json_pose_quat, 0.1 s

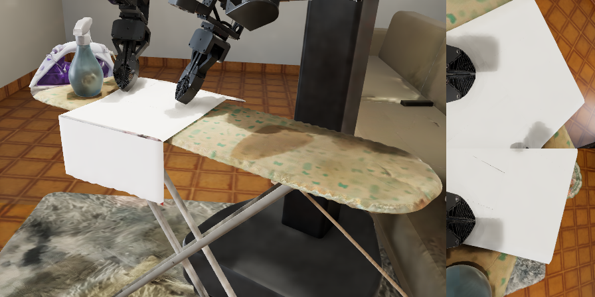R 301 -331 31, 46 21 -86, 42 -91 0, 0. L 277 -170 31, 45 -21 -87, -42 -91 0, 0. Camera 1006 416 336, -76 -49 -42, -56 83 4
{"right": {"position": [0.301, -0.331, 0.031], "rotation": [0.057, -0.942, -0.210, -0.256], "gripper": 0.000}, "left": {"position": [0.277, -0.170, 0.031], "rotation": [0.056, 0.943, -0.210, 0.254], "gripper": 0.000}}

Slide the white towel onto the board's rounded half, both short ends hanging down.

{"right": {"position": [0.302, -0.331, 0.026], "rotation": [0.058, -0.942, -0.210, -0.255]}, "left": {"position": [0.277, -0.171, 0.027], "rotation": [0.056, 0.942, -0.211, 0.254]}}
